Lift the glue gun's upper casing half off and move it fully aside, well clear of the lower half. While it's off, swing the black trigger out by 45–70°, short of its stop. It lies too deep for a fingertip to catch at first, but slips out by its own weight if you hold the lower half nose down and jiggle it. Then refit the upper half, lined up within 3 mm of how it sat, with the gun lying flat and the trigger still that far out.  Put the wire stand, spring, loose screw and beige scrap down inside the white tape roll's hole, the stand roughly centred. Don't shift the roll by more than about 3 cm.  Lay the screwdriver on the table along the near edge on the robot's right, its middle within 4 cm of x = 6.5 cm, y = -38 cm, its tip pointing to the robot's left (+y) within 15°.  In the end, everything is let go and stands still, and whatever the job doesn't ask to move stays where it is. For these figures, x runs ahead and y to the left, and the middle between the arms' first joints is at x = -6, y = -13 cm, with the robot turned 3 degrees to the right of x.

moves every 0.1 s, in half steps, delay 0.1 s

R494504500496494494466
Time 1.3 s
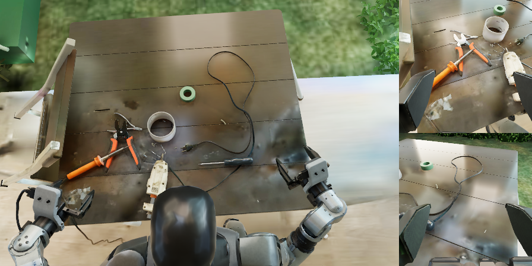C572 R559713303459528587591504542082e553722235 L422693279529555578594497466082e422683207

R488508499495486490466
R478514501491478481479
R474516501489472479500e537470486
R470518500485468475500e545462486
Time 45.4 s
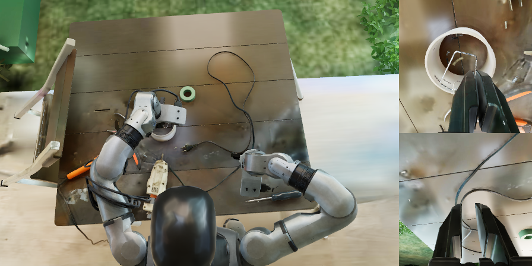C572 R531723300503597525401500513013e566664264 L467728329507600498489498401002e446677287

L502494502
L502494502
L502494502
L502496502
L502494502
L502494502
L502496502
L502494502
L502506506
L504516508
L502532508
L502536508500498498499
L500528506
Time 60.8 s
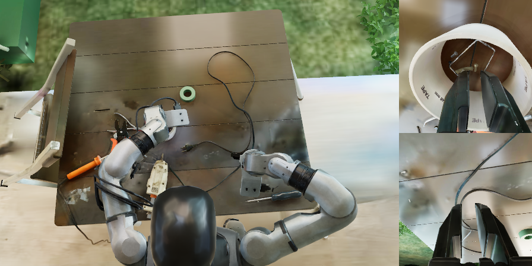C572 R531723300503597525401500513013e566664264 L465742332497599514519514403013e448684288

L500462498
L500442494502506506500
L501432488498512508500
L495434478495520516500
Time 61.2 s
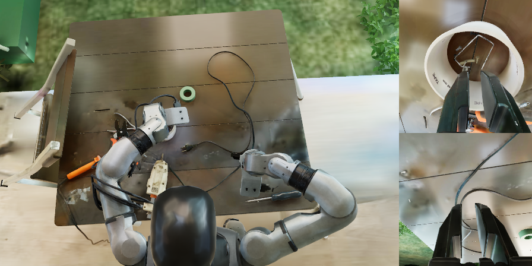C572 R531723300503597525401500513013e566664264 L466735331496599515517515403013e447680287

L490442469493524520500
L480460455493530524500
L475474443491532526500
L472494432491534528500
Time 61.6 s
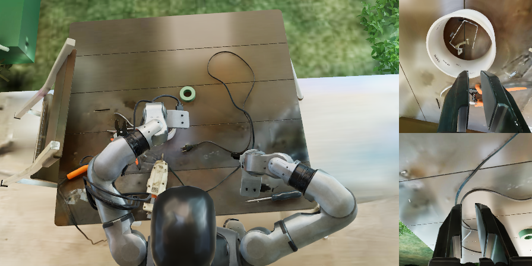C572 R531723300503597525401500513013e566664264 L464726326488599512501512401013e445672286

L474506432491532526500
L480508453493522518500
L484512465495518516500
L488514471497516514500
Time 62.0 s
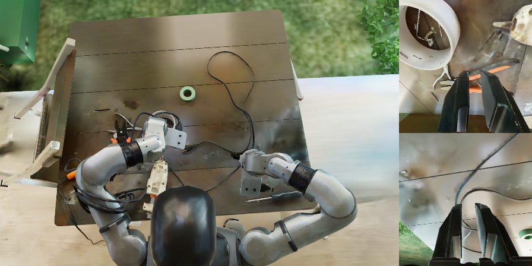C572 R531723300503597525401500513013e566664264 L460727315477597509482505402013e441669283

L485514473499516514500
L487512479499514510500
L491506489502508506500
L492506494502506506500
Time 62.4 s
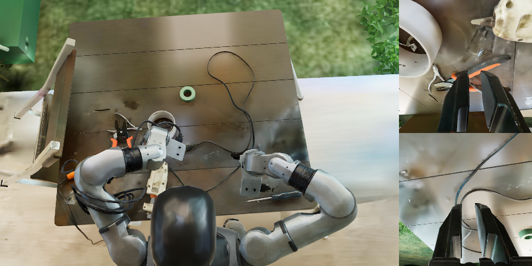C572 R531723300503597525401500513013e566664264 L458730311472596509473501404013e440669283

L494508494500506506500
L494510492500506506500
L495512490500508506500
L493512490500508506500
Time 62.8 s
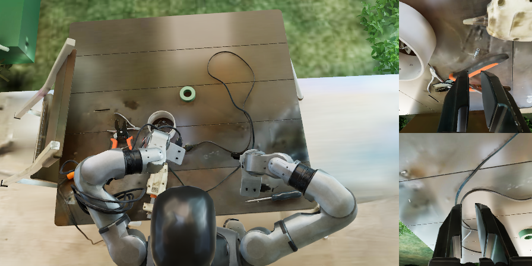C572 R531723300503597525401500513013e566664264 L457731309470595510470500405013e440669283

L494510492500506506500
L496506496
hold
hold
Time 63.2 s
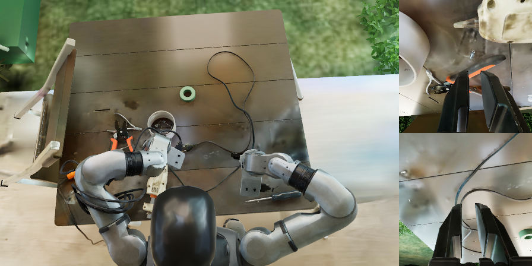C572 R531723300503597525401500513013e566664264 L457732308468594510467499406013e440670283

hold
L494514502502500506505
L490526503501500510505
L486536505501498512500
